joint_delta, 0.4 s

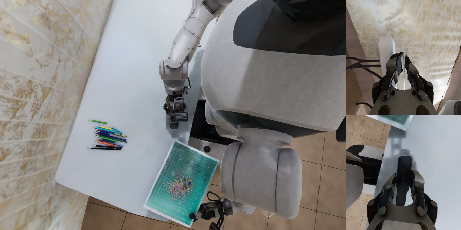R joints -52 -62 12 -108 -56 -27 51, 181 97 60, -14 62 -77, 97 22 0, 36. L joints 116 -92 -142 -44 -68 -53 -85, 31 513 43, 92 39 11, -14 4 99, 3. Camera 170 210 851, 3 -15 -99, -98 -18 0

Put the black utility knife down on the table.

R493531511537483488445464 L454515513498515510515497
